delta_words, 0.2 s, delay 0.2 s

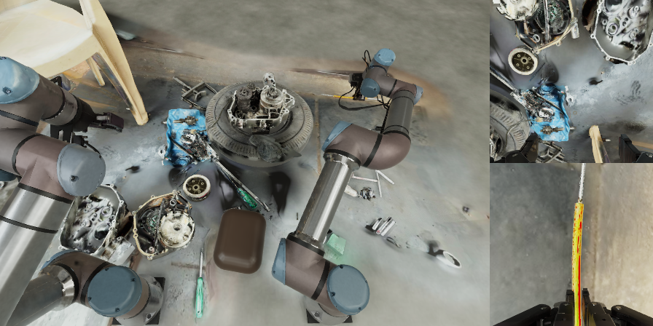R 594 921 1045, 4 95 30, 8 -30 95, 10. L -372 552 482, 1 89 46, -100 1 0, 88. Camera 980, 2 83 56, 100 -2 0

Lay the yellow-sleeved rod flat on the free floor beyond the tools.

R right 6 down 27 away 9 tipaway 2 cw 4 close 10
